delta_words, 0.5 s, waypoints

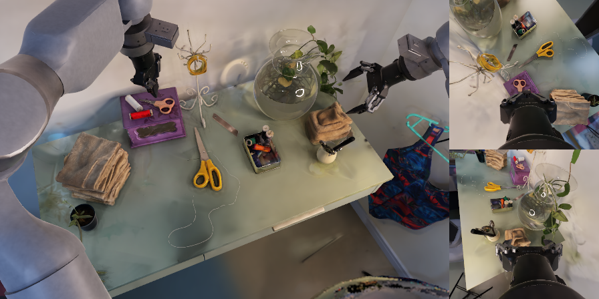R 327 723 615, -54 82 19, 3 -21 98, 97. L -171 666 570, 2 100 9, -28 9 -95, 0. Camera 846, 0 85 53, 100 0 0

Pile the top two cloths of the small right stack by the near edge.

R left 8 down 16 near 18 tipnear 10 ccw 8 tipright 18 close 2 L right 0
